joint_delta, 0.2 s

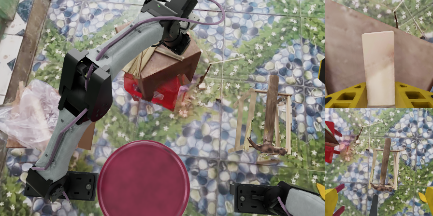R joints -12 78 97 -84 -6 -12, 274 -351 676, 45 1 -90, 3 -100 0, 94. L joints -34 147 130 -54 0 0, 475 -12 400, 28 -19 -94, -57 -82 0, 26. Camera 66 -5 1090, 26 4 -97, 7 -100 -2

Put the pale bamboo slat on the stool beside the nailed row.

L493507507509495499474
